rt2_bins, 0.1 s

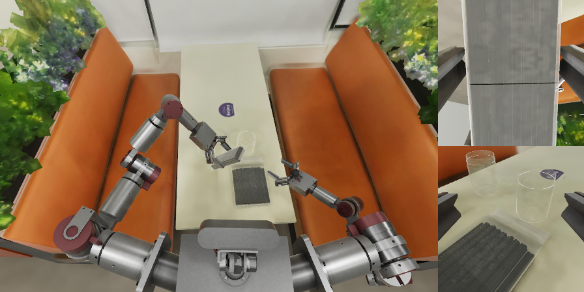R 430 -209 213, 69 64 -33, 68 -73 0, 82. L 409 15 304, -25 -62 -75, 91 -41 3, 71. Camera -129 32 1257, 54 2 -84, 2 -100 -1

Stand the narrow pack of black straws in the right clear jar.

0 128 128 128 128 128 128 2 130 126 132 126 131 132 44
